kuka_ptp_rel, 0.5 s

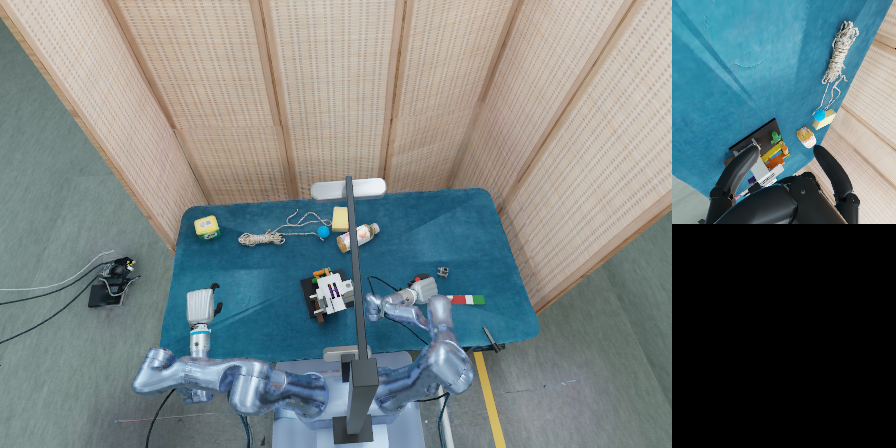R joints 54 -120 42 -69 4 112 345, 409 -290 55, 86 16 -49, 19 -98 1, 17, tips -29 100 107, -50 113 131, -52 87 95, -55 85 65, -70 83 53. L joints -15 -72 11 -93 74 107 9, 332 409 206, 53 -50 -69, 82 7 57, 48, tips 24 95 123, 45 130 140, 38 76 82, 48 74 63, 62 70 51. Camera -181 36 1406, 54 -2 -84, -6 -100 -1

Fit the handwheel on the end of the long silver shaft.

R: PTP_REL {A1 -0.30, A2 0.17, A3 -0.55, A4 -0.46, A5 -0.05, A6 -0.17, A7 0.23}
R: GRIP(38.1)
R: SET_thumb({thumb_x -2.5, thumb_y -1.6, thumb_z 4.5})
R: SET_index({index_x -1.4, index_y 8.4, index_z 3.1})
L: GRIP(52.6)
